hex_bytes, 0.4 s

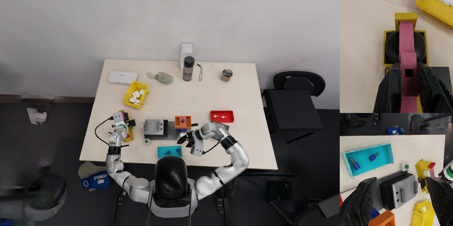R 51 829 205, -64 74 -21, -76 -64 11, 56. L -309 972 391, -22 67 71, 96 1 28, 16. Camera 1058, -1 91 41, 100 2 0

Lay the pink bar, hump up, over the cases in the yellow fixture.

8008008008008008004F88147FF80E8147C77E6FD3
